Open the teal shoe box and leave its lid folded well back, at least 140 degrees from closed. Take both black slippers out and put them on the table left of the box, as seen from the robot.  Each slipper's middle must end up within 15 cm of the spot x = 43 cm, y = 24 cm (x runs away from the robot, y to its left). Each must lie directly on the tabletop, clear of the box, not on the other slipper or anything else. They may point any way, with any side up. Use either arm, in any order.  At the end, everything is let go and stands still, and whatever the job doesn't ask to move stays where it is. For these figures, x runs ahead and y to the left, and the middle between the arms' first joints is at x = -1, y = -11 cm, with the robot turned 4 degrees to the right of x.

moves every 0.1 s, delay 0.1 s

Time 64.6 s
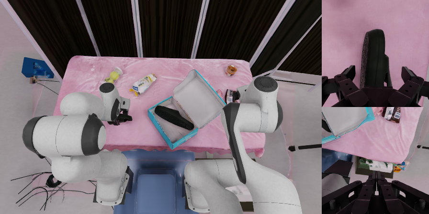C563 R597709341517598504596482522001e568659220 L438775373499600498494498400085e435630292

L504418500
L528421502502503499500
L552430504503506499500
L578456506502509499500
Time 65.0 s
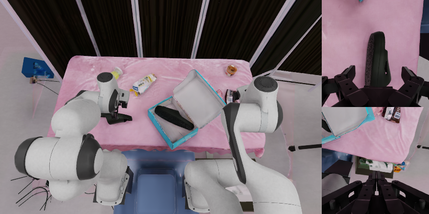C563 R597709341517598504596482522001e568659220 L440756375499600498493498400085e435631277

L593479507501511498500
L598495509499511498500
L598503511497511498500
L597507516497511498500
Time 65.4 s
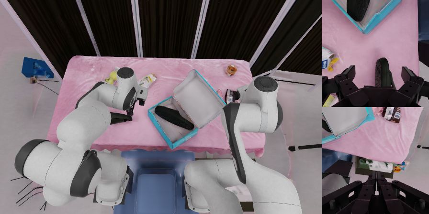C563 R597709341517598504596482522001e568659220 L466747376498600502482502402085e435631274

L598508520497511497500
L592507521497510497500
L585506520497509498500
L565504518497506498500
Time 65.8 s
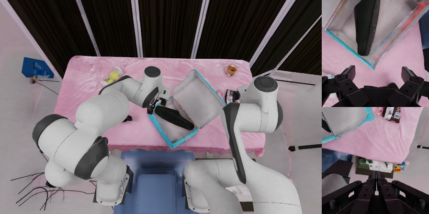C563 R597709341517598504596482522001e568659220 L494749379499600501470501404085e441630288

L547502517498505499500
L524500514499503500500
L508498511
L499497507
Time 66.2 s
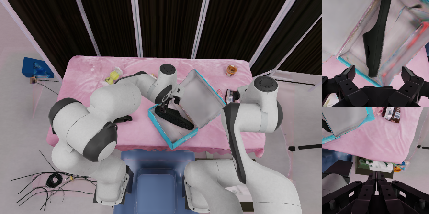C563 R597709341517598504596482522001e568659220 L510751382501600499466500406085e445631299

L496495505
L495495505
L496495504
L496496503
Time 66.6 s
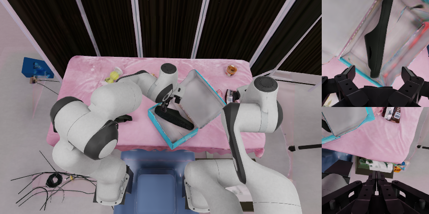C563 R597709341517598504596482522001e568659220 L511751383501600499465500406085e446631301

L496497501
L497499500
L498499499
hold
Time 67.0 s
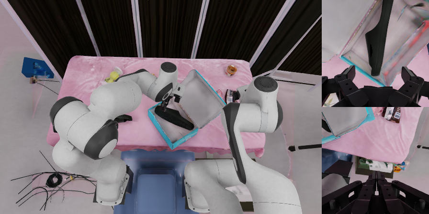C563 R597709341517598504596482522001e568659220 L510750383500600499465499406085e445631301

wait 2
L500507501
L500514502500502500500
L501530505
L503546507500503500500
L504557507
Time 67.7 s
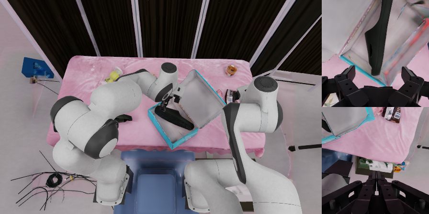C563 R597709341517598504596482522001e568659220 L509752384499600500464500407085e446632303

L504562506
L504560504
L504555503
L504543502
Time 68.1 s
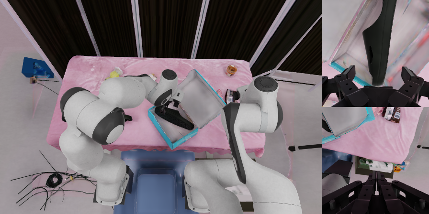C563 R597709341517598504596483522001e568659220 L509767385498600500462499407085e449635313

L504532501
L504520500
L504513500
L504508501
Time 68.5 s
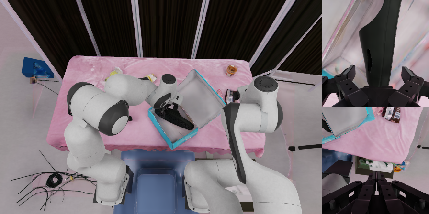C563 R597709341517598504596483522001e568659220 L509775385498600498462498407085e451637320

L504507501
L504507500501500498460
L504507500501500498460
L503507500501500498460
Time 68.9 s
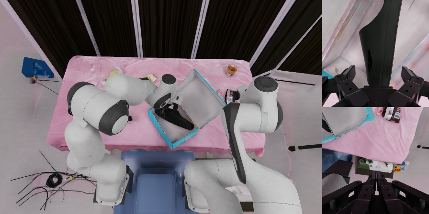C563 R597709341517598504596483522001e568659220 L510776386499600499462498407077e451637320

L503507500501500499460
L502507499500500499460
L502506499500500499460
L502506498500500499460
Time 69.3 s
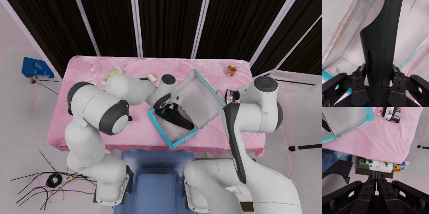C563 R597709341517598504596483522001e568659220 L510776386499600500462499407042e451638320

L502506498500500499460
L502506498500500499460
L502506498
L502506498
L502506498
L502506498
L502506498
L502506498
L502506498
L502506498
L502506498
L502506498
L502506498
L502506498
L501501490500499499490
L501496482500497499490
L500485473500496499490
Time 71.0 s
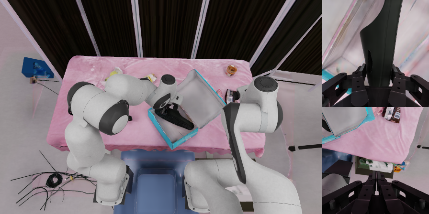C563 R597709341517598504596483522001e568659220 L510776386499600500463500407042e451637319

L499475466499494499490
L498449469499495500490
L497425476499497500490
L494404486
